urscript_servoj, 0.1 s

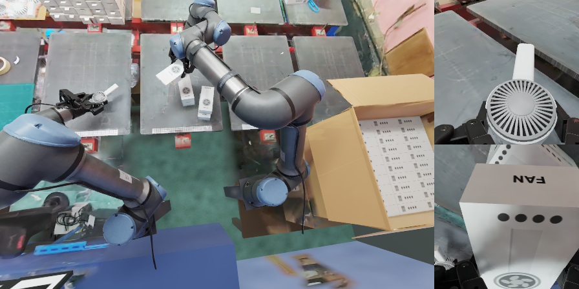R joints -67 -126 -67 -85 124 75, 635 -14 197, -33 47 -82, -82 -57 1, 68. L joints -48 -119 -118 -30 32 86, 627 388 70, 57 -61 -54, -73 -68 0, 62. Camera 79 3 986, 21 -15 -97, -22 -97 11
servoj([-1.1627, -2.1987, -1.1681, -1.4887, 2.1661, 1.3114]) # right
rq_move(58) # right
servoj([-0.8400, -2.0819, -2.0643, -0.5282, 0.5668, 1.5084]) # left
rq_move(73) # left

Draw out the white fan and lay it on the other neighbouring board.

rq_move(174) # right
servoj([-0.7840, -2.2053, -1.9861, -0.5259, 0.5752, 1.5629]) # left
rq_move(192) # left
